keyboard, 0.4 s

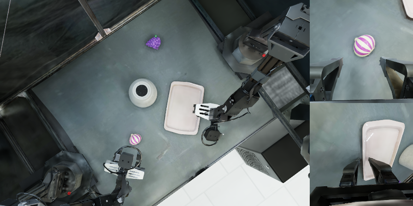R 194 991 35, -27 96 -1, -95 -26 16, 26. L -109 956 -135, 15 76 63, 97 0 -23, 61. Camera 1007, 0 100 7, 100 0 0

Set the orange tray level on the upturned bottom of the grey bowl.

R> d1 f3 w1 x26 L> a1
